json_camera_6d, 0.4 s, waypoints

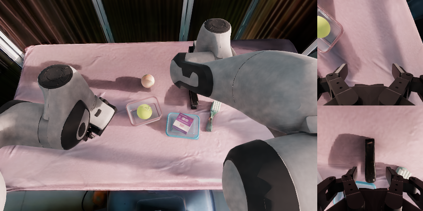R 158 -80 836, 1 41 91, 100 -4 1, 54. L -210 69 716, 0 40 92, -47 81 -35, 82. Camera 846, -1 -40 -92
{"right": {"position": [0.158, -0.080, 0.836], "rotation": [-0.036, -0.913, 0.407, 0.999, -0.037, 0.006], "gripper": 0.054}, "left": {"position": [-0.210, 0.069, 0.716], "rotation": [0.881, 0.431, -0.192, -0.472, 0.809, -0.350], "gripper": 0.082}}

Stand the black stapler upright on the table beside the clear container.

{"right": {"position": [0.156, -0.052, 0.898], "rotation": [-0.054, -0.912, 0.407, 0.999, -0.053, 0.013], "gripper": 0.054}, "left": {"position": [-0.325, 0.085, 0.710], "rotation": [0.880, 0.433, -0.194, -0.474, 0.808, -0.349], "gripper": 0.082}}
